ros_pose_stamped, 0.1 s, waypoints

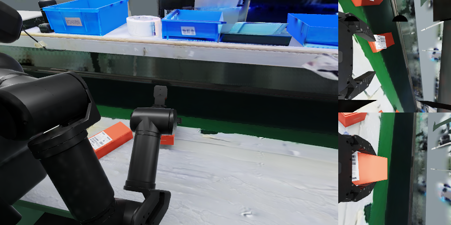R 471 -254 50, 71 24 -66, 31 -95 0, 91. L 375 347 107, 79 -21 -58, -25 -97 0, 108. Camera -160 -541 624, 73 31 -60, 39 -92 0
right_pose: {position: {x: 0.4714, y: -0.2540, z: 0.0503}, orientation: {x: -0.900, y: -0.144, z: -0.406, w: 0.066}}
right_gripper: {position: 0.0907}
left_pose: {position: {x: 0.3751, y: 0.3468, z: 0.1068}, orientation: {x: 0.882, y: -0.114, z: 0.454, w: 0.058}}
left_gripper: {position: 0.1078}

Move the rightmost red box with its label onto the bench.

right_pose: {position: {x: 0.4389, y: -0.2481, z: 0.0304}, orientation: {x: -0.900, y: -0.152, z: -0.403, w: 0.068}}
right_gripper: {position: 0.0644}
